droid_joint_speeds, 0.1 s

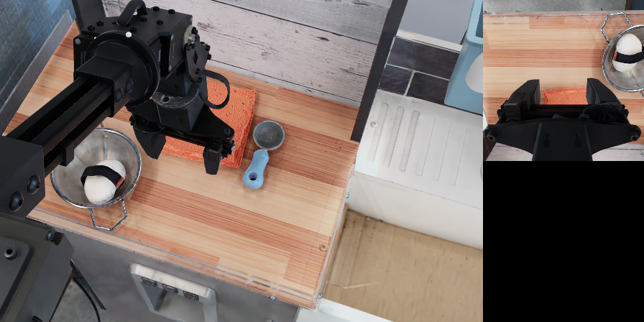R joints 3 -1 29 0 62 3, 263 15 100, -5 -3 -100, -1 100 -3, 49. Camera 16 -131 608, 44 16 -88, 34 -94 0

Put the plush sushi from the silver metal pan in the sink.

[0.32, -0.05, 0.17, 0.03, -0.20, 0.24, 0.00]
